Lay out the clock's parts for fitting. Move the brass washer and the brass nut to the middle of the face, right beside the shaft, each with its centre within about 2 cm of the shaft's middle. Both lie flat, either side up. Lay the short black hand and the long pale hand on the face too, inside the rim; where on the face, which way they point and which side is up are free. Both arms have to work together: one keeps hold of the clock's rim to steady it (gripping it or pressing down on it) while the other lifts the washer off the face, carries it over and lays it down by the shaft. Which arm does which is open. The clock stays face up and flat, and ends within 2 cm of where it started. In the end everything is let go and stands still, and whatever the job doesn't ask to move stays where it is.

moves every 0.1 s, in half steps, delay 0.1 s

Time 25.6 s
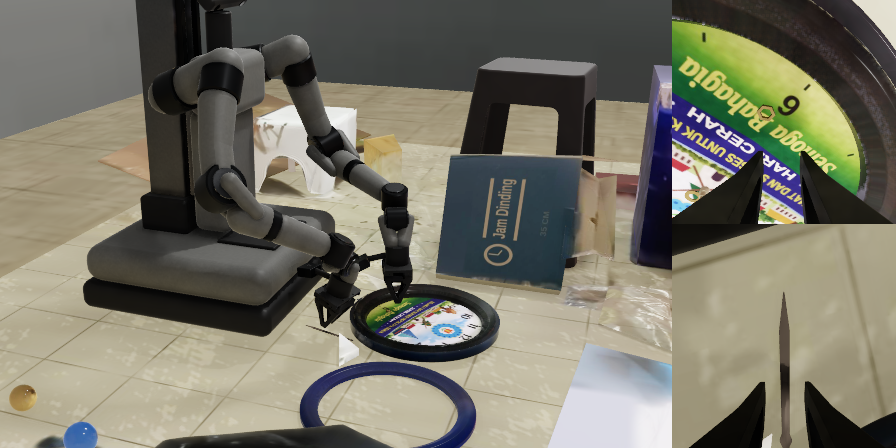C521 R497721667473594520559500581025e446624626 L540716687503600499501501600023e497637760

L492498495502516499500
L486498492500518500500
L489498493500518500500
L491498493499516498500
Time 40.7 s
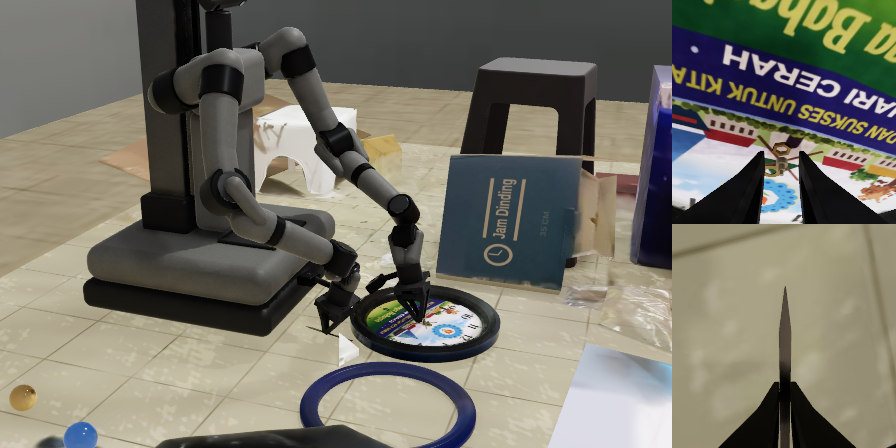C521 R497725666471594519556500583007e448627629 L552720670523597490535501594021e502630740

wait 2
L498490501
L497478499
L500474500
R502496499 L498476505
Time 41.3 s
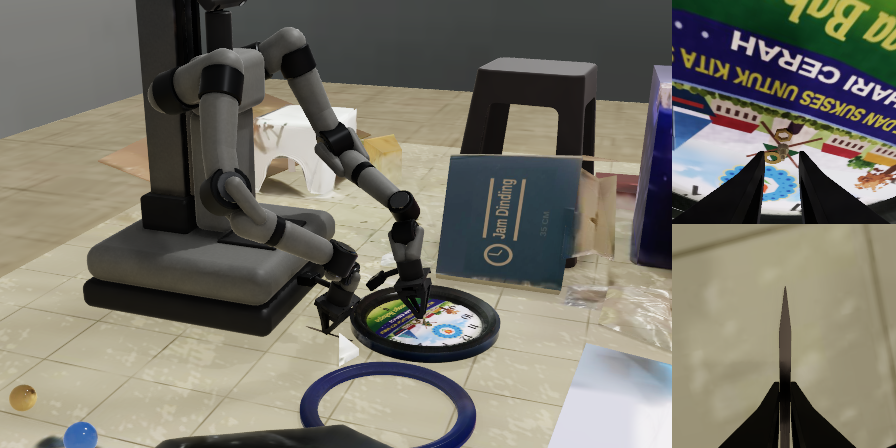C521 R497725666471594519556500583007e448627629 L552717669524597490534501594021e502631742

R500492494 L495476508503498503500
R498488490 L496474506
R500484487 L495472504501498504500
R500478483 L496480508501498502500
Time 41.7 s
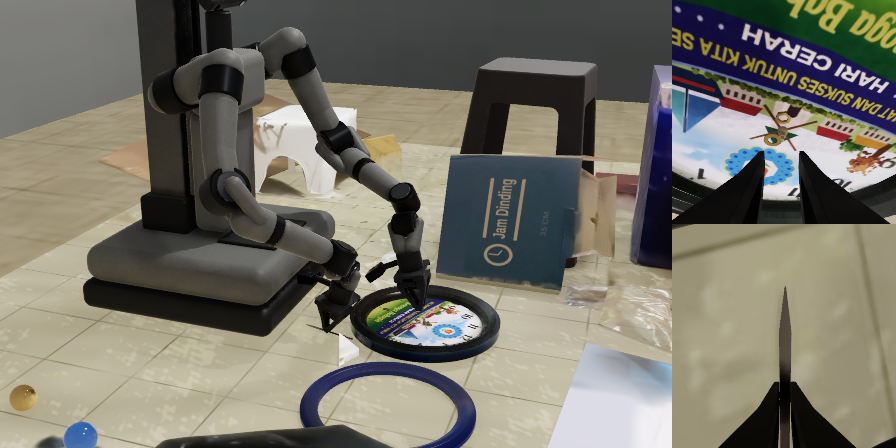C521 R497724666472594520557499582007e447626628 L551712670523597491532501595021e503631745

R501472485498502501500 L498488511501498502500
R501468487 L496494512
R500470483496504501500 L493494511501498502500
R498470484 L493494509501496502500
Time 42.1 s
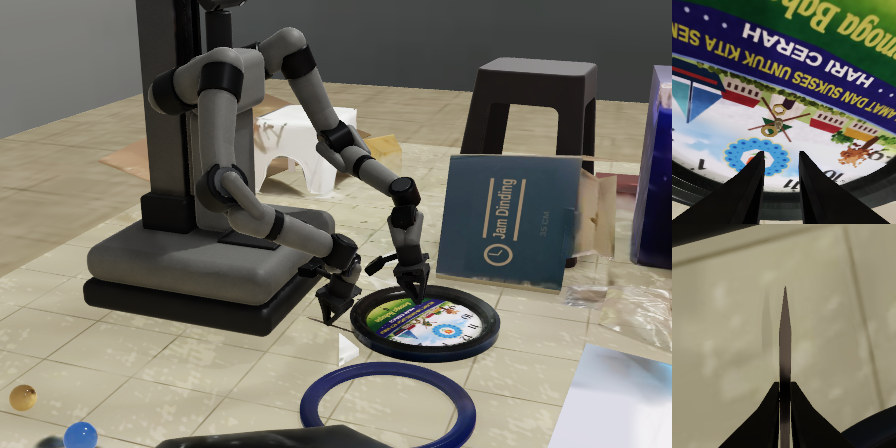C521 R498720666472594521557498582007e446624626 L551709671522597492531501595021e503631747

R498472484 L493494511
R501472487498506501500 L492496518500496504500
R504470488498512501500 L488496526500494504500
R505470490498512501500 L486498531501492504500
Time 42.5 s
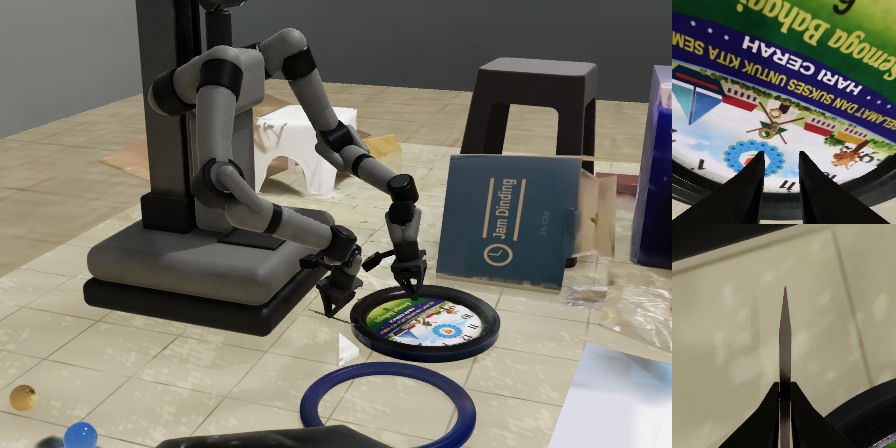C521 R499713665473594522561498579007e445620623 L549707673520598492529502596021e502632751

R504472488496512501500 L483500530501492504500
R500482489496506501500 L490500519
R501490491499504503500 L492502518501496502500
R502492493 L489500521501494502500
